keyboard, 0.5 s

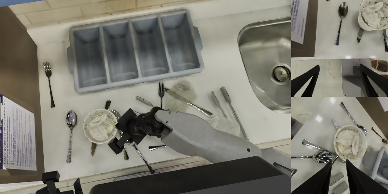R -84 879 146, -54 84 2, -61 -40 68, 33. L -267 884 -35, -8 83 56, 99 -1 16, 89. Camera 991, 0 96 29, 100 0 0

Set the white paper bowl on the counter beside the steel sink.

R> a15 f1 s21 i4 q4 l8 L> d1
